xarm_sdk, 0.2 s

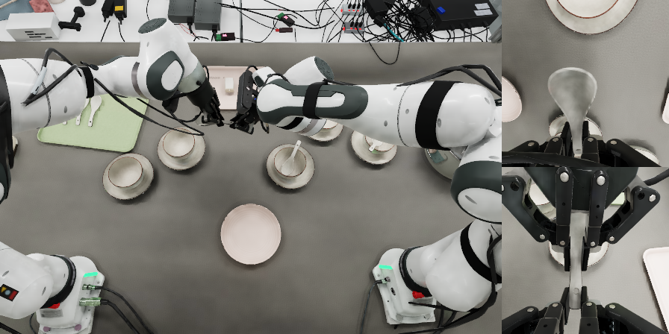R 445 16 216, 5 61 -79, 100 -8 0, 16. L 449 62 224, -15 -36 -92, 99 -7 -13, 17. Camera -52 2 1039, 39 -4 -92, -3 -100 3
right.set_servo_cartesian([444.9, 16.2, 215.5, 179.8, -38.0, 85.4])
right.set_gripper_position(152)
left.set_servo_cartesian([449.2, 61.6, 224.3, -171.9, 21.7, 89.2])
left.set_gripper_position(160)

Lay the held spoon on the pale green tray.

right.set_servo_cartesian([444.6, 15.9, 216.0, 179.8, -38.1, 85.5])
right.set_gripper_position(35)
left.set_servo_cartesian([449.3, 61.5, 223.3, -171.9, 21.7, 88.7])
left.set_gripper_position(2)
